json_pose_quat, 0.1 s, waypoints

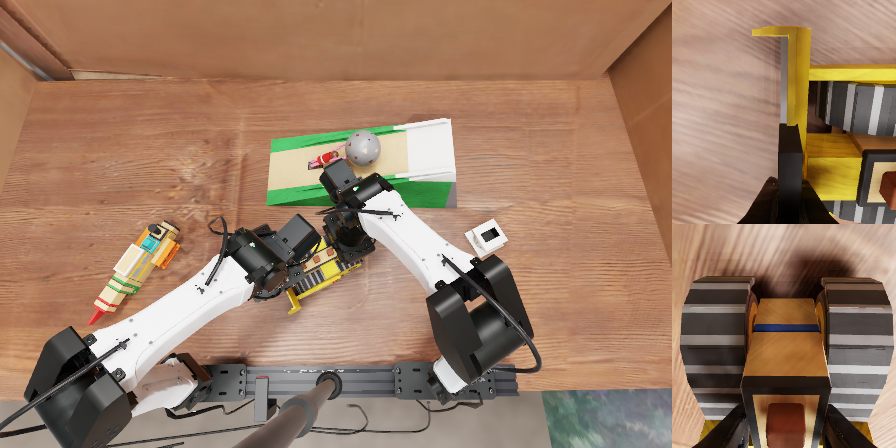R 264 -39 77, -10 24 -96, -89 -45 -2, 31. L 201 80 88, 12 2 -99, 45 -89 4, 8. Camera 53 -33 850, 33 0 -95, -1 -100 0
{"right": {"position": [0.264, -0.039, 0.077], "rotation": [0.078, -0.846, 0.517, 0.107], "gripper": 0.031}, "left": {"position": [0.201, 0.080, 0.088], "rotation": [0.005, 0.971, 0.233, 0.059], "gripper": 0.008}}

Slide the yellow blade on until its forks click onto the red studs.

{"right": {"position": [0.260, -0.040, 0.077], "rotation": [0.070, -0.843, 0.521, 0.114], "gripper": 0.000}, "left": {"position": [0.200, 0.080, 0.088], "rotation": [0.012, 0.971, 0.230, 0.056], "gripper": 0.000}}
